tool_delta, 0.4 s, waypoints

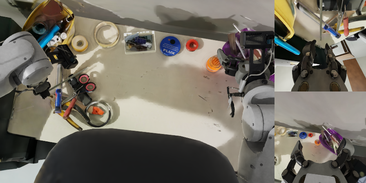R 273 827 243, -2 57 82, 100 1 2, 121. L -280 946 160, -16 98 -11, 57 0 -82, 27. Camera 1047, 0 99 16, 100 0 0

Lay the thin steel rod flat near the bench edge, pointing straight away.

L509502550500505501499
